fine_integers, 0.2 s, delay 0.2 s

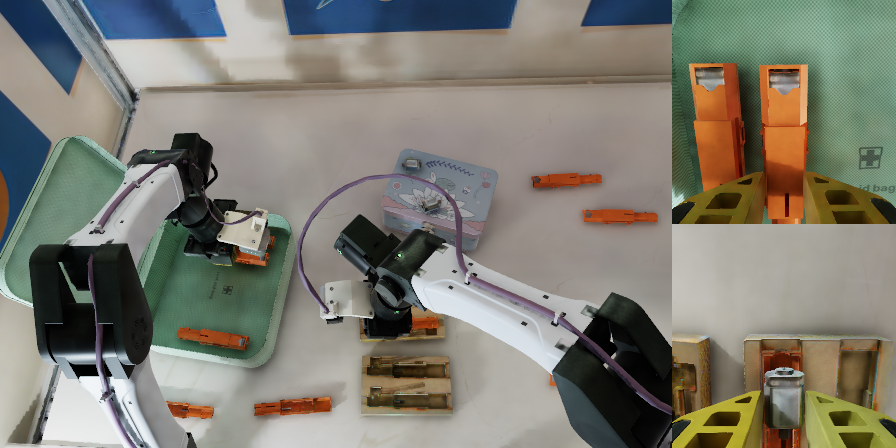R 252 33 47, -2 23 -97, 100 8 -1, 19. L 371 287 42, -4 -18 -98, -99 14 2, 18. Camera 11 7 856, 45 11 -89, 5 -99 -10
25154,3298,4656,-20058,-21704,-2330,1909,37076,28670,4212,19634,-22565,1593,1777

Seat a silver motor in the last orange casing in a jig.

25128,3258,4648,-20064,-21707,-2300,1252,37034,28668,4221,19628,-22553,1575,3277
